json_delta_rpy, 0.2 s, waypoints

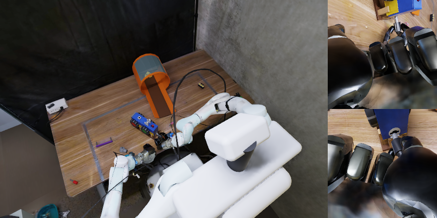R 380 66 51, 84 -20 -50, 24 -69 68, 18, tips 37 -143 241, 38 -170 241, 32 -137 143, 51 -142 133, 63 -143 118. L 320 200 68, 71 -15 -69, -21 -98 0, 60, tips -48 131 237, -49 203 237, -17 148 143, 1 156 132, 19 160 122. Camera -127 333 1249, 48 -28 -83, -50 -86 0

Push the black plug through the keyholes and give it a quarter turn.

{"right": {"position": {"x": 6.6, "y": 0.9, "z": 2.2}, "rotation": {"roll": -0.3, "pitch": -0.5, "yaw": 0.1}, "grip": 0.00}, "left": {"position": {"x": 0.0, "y": 0.0, "z": -0.1}, "grip": 0.67, "thumb": {"thumb_x": 0.0, "thumb_y": 0.2, "thumb_z": 0.0}, "index": {"index_x": 0.2, "index_y": -0.5, "index_z": 0.0}, "little": {"little_x": 0.0, "little_y": 0.1, "little_z": -0.1}}}
